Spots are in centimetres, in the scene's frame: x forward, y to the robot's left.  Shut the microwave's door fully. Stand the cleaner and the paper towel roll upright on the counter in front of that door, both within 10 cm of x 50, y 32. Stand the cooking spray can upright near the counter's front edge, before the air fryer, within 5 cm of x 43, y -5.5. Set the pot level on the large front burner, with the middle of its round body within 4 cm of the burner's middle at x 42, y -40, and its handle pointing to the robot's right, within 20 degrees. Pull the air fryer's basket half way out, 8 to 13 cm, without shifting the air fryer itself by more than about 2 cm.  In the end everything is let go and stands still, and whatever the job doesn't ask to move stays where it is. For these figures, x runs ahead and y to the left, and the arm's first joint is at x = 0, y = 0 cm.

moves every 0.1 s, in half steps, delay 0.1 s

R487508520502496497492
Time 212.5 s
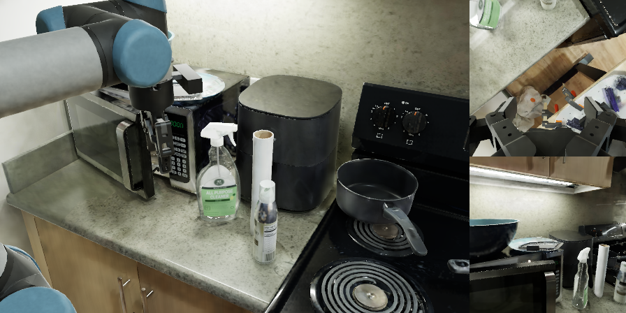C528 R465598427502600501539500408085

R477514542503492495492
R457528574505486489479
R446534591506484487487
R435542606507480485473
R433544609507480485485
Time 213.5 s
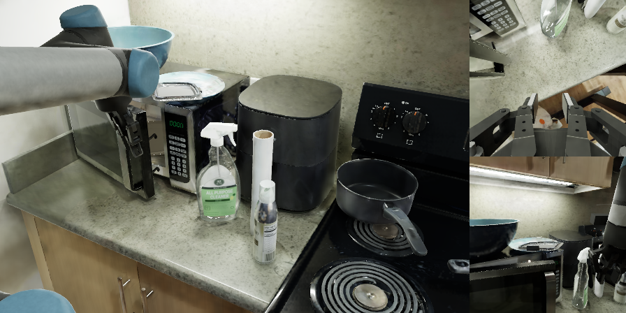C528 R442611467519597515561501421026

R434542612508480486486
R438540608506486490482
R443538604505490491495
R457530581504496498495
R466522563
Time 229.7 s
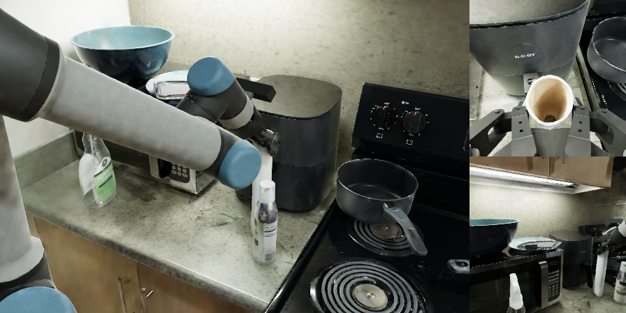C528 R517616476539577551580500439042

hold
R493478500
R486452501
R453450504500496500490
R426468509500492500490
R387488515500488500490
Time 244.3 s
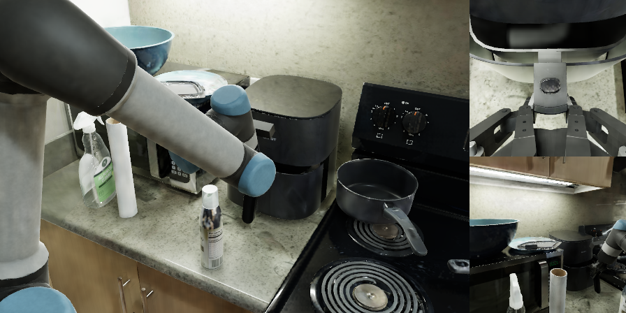C528 R510647480519592534587500451031

R472496450
R474496454
R479496459
R489498477
R496498491
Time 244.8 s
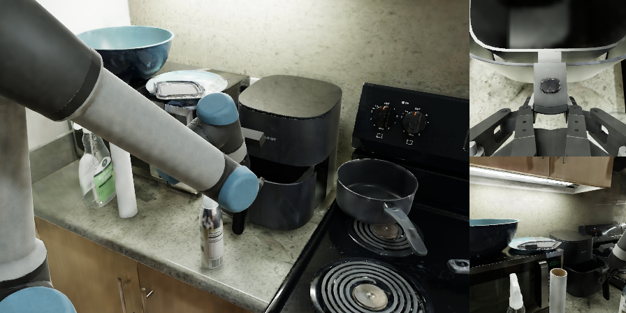C528 R504647469519592534587500451031

R502496501
R502496501
R502496501
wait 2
R502498501501500498529
R502498501501500498529
R500498500500500500529
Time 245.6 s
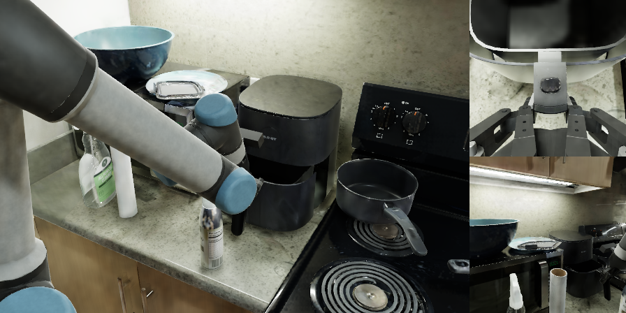C528 R504646469519592534587500451035

R498500499499500502521
R492476490499500502510
R486452484
R492408474499514502500
R503386469495524504500
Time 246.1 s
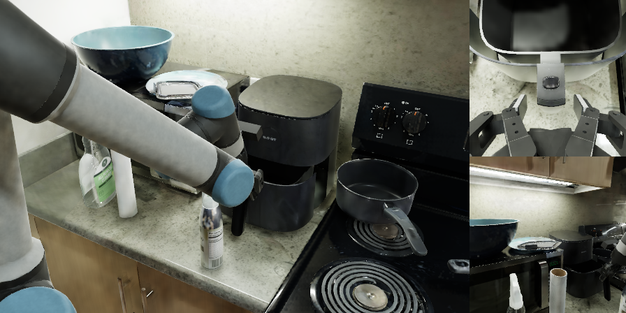C528 R503639467519592534587500450060

R539390475493546507493
R565414482492558509493
R592448491494570513490
R599466493494568513500
R609486494496568514494
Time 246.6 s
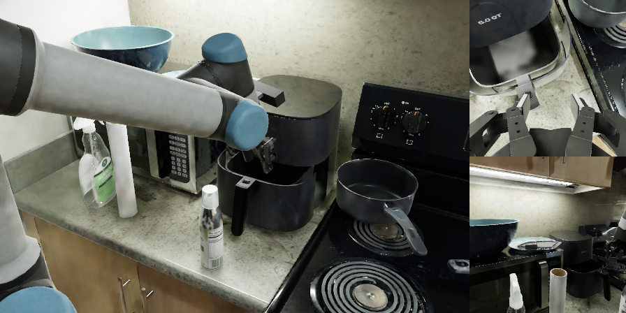C528 R515618463525594522561502420051

R613494492496568514500
R622506488498568515500
R629512485498568515500
R637522483499568516500
R640528483501568514500
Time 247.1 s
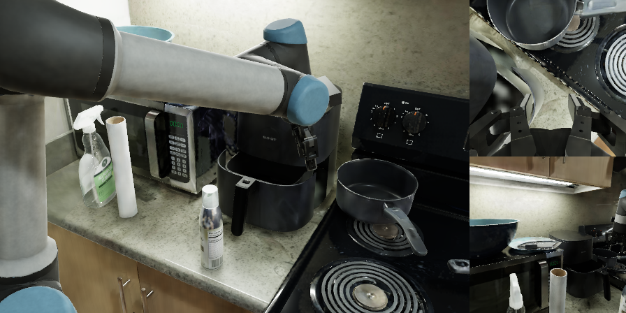C528 R543616461523597508511505401047

R635532482503564514500
R628532483504560512500
R597526487503546511500
R574522491502534508500
R534516495500516504500
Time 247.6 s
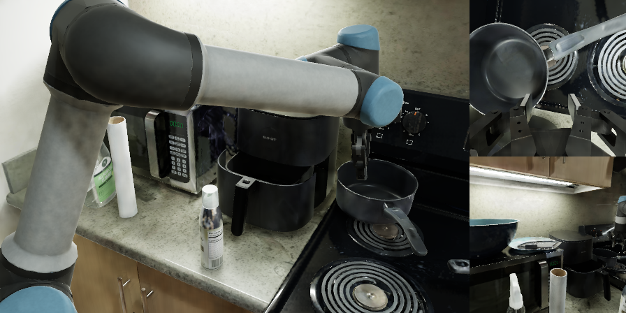C528 R572620458517599502466508406047

R512514496499506502500
R497510498
R496510500
R496508500
R496510500
R497508501
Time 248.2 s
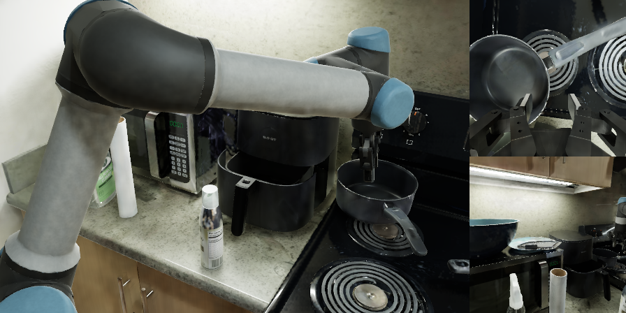C528 R575621458516599501461508408047

R497506501
R498504499
hold
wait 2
R502526501500504500500
R504550505502506501500
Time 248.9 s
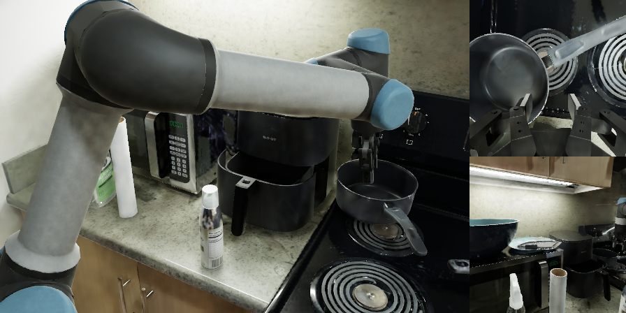C528 R574623458516599501461507408047

R506568506502508501500
R509568505
R508566502
R509564501
R509556501
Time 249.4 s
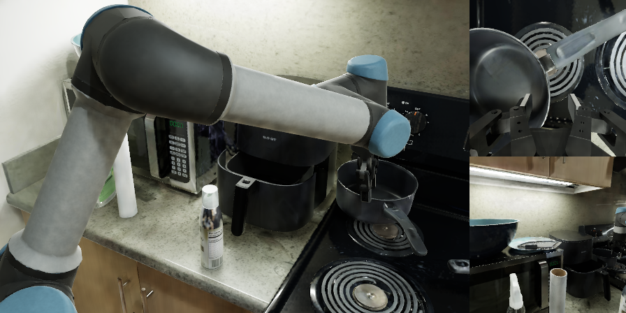C528 R576637459516599501458507410047

R509552501
R506530499
R503514499
hold
hold
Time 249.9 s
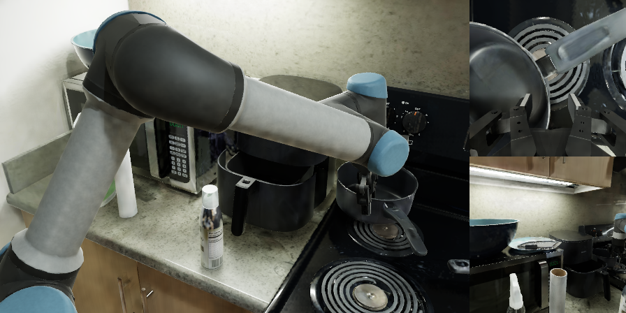C528 R577645459515599501458507410047

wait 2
R502498501500502500460
R502498501500502500460
R502498501500500500460
R500498500500500500469
R500500500500500500484
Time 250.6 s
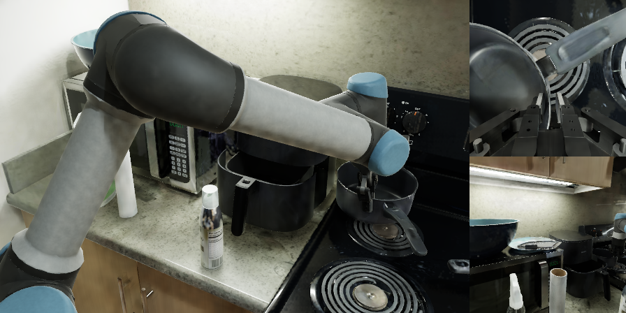C528 R577644459515599501457507410011

R500500500500500500494
R502498501500500500495
R500474500500500500495
R499450497
R494430480498492499495
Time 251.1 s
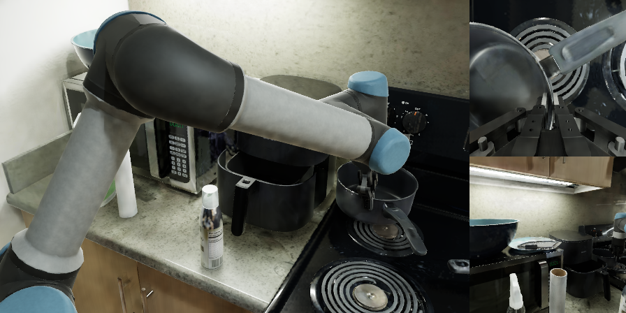C528 R577642459515599500457507410005

R490424466498484499495
R482442437501472498495
R477464420501466498495
R470484404501460498495
R470488404501460498495
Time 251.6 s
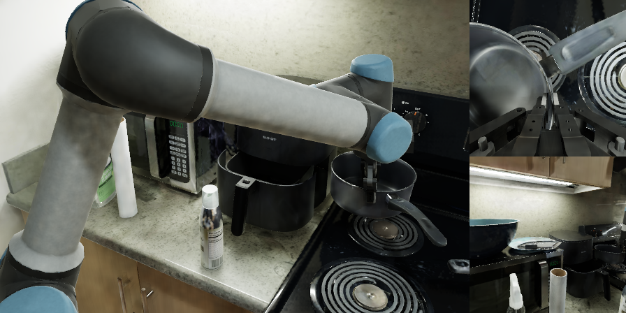C528 R573632447515599503474506404006

R472492401501458498494
R475492403501458498494
R484492401501456498494
R491492400501454498494
R504494399501454498494
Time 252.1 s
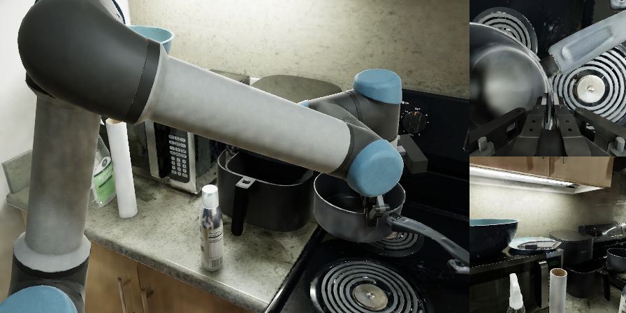C528 R568631424513599508507507400006

R513494400501452498494
R527494404500452500494
R534494406500452500494
R541498410501454498494
R543500411501454498494
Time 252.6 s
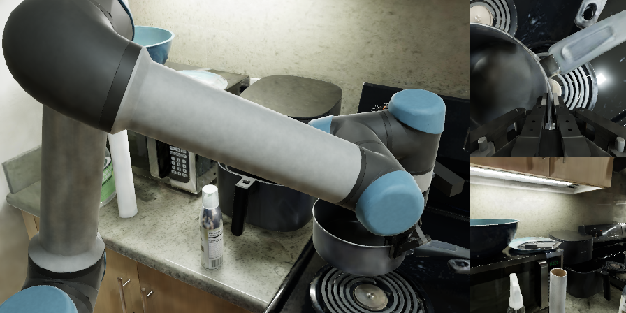C528 R572631402509599512543507410006

R539514425501460498494
R532526440500468500494
R520538463500480500495
R514540478500488500494
R505538491
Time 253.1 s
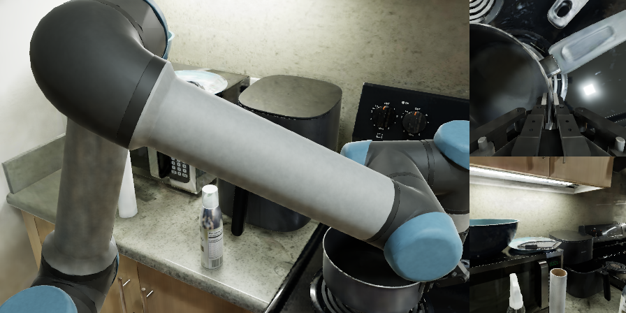C528 R579637388505599514565507424006

R503534495
R501530498
R501528498
R500518500
R500508500
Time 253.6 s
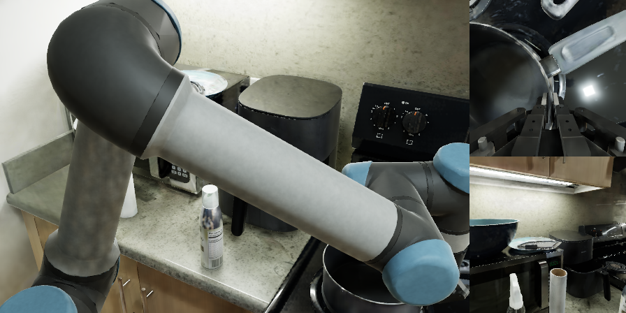C528 R580644387505599514566507425006

hold
hold
R500500500501500498534
R500500500501500498534
R500498500500500500534
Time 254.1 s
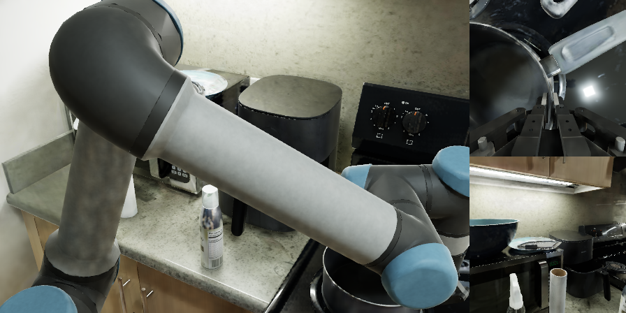C528 R580645387506599515566507425012

R500496500500500500522
R496468495500500500511
R493442493
R482400496501502494500
R473376502503502488500
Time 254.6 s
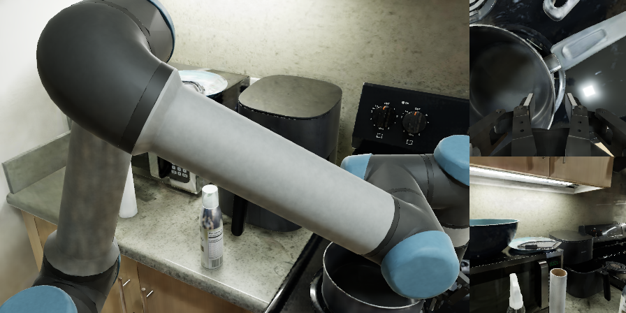C528 R579638386506599515566507425040

R457368516505504480500
R450378528507504476500
R455412531508506479500
R463436529506504483500
R481472516504502490500
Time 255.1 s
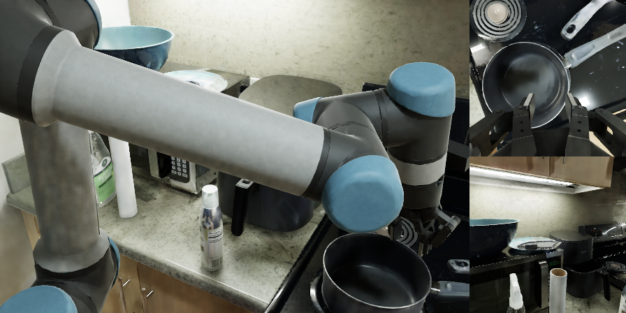C528 R570613390521596519564501423040

R490486508
hold
hold
hold
hold
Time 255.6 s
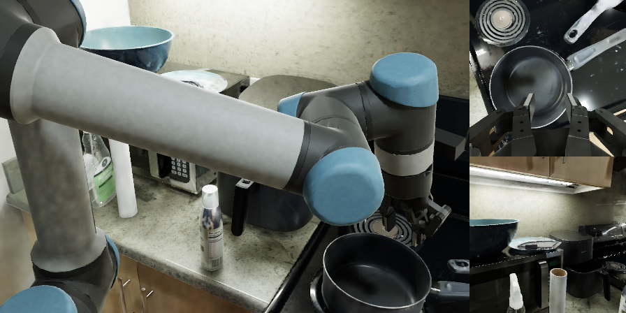C528 R568610392524595520564500423040

hold
hold
hold
hold
hold
